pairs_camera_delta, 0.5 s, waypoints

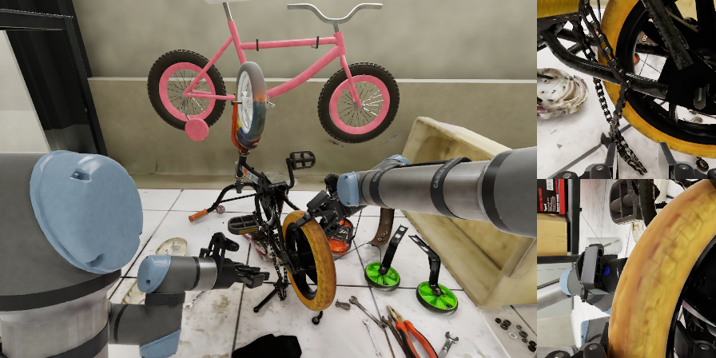R 92 132 714, -84 53 -10, 40 74 54, 54. L -21 265 771, 72 23 65, 65 10 -76, 39. Camera 705, 0 -89 -45

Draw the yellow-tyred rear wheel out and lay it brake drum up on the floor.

R: position x=+0 y=+0 z=+0 rotation rx=+0.1 ry=-0.1 rz=+0.1 grip=-40 | L: position x=+25 y=-97 z=-25 rotation rx=-17.9 ry=-6.0 rz=-30.9 grip=-1
